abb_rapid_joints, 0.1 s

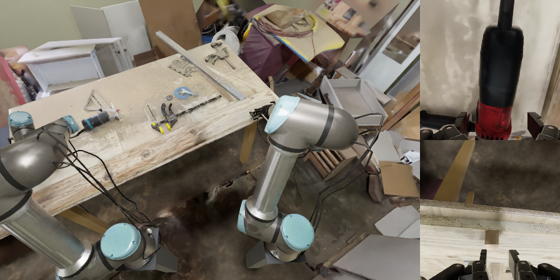R joints 67 -63 122 -180 -55 -46, 659 -274 71, 61 37 -70, -54 84 -2, 33. L joints 123 -66 102 -129 -65 -84, 376 836 83, -19 38 -91, -89 -45 0, 79. Camera -143 -10 1034, 55 -1 -84, -4 -100 -2
T_ROB_R: MoveAbsJ [67.0,-62.8,121.7,-179.8,-54.5,-46.3], vmax, fine, tool0;
T_ROB_R: g_MoveTo 32.5;
T_ROB_L: MoveAbsJ [122.7,-65.7,102.0,-129.3,-65.4,-83.6], vmax, fine, tool0;
T_ROB_L: g_MoveTo 79.4;

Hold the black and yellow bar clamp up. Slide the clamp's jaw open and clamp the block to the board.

T_ROB_R: MoveAbsJ [73.7,-61.9,108.2,-156.5,-57.2,-66.1], vmax, fine, tool0;
T_ROB_R: g_MoveTo 32.2;
T_ROB_L: MoveAbsJ [113.8,-68.7,100.0,-115.6,-66.5,-105.3], vmax, fine, tool0;
T_ROB_L: g_MoveTo 75.6;
